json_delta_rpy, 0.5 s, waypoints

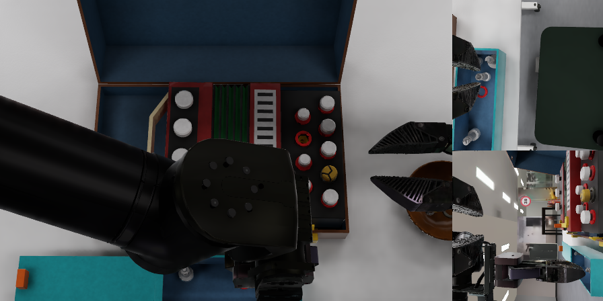R 395 -143 217, -1 100 -1, -100 -1 0, 26. L 304 -35 54, 0 -1 -100, -7 100 -1, 18. Camera 159 0 861, 36 2 -93, 3 -100 -1

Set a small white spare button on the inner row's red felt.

{"right": {"position": {"x": 0.1, "y": -0.1, "z": -0.1}}, "left": {"position": {"x": -0.5, "y": 0.4, "z": -13.3}, "grip": 0.15}}
